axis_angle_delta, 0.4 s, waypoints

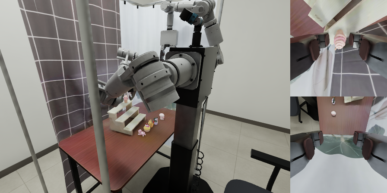R 373 -411 491, 0 4 -100, 100 -1 0, 101. L 570 -43 201, 47 -25 -85, 47 88 1, 73. Camera -249 797 651, 55 -76 -34, -81 -59 0

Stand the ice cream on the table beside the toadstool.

right position: 0.0 0.0 0.0; rotation: -0.19 0.98 0.04 0.1
left position: 0.2 0.1 -0.4; rotation: 0.20 0.75 0.64 0.8; gripper: 7.1
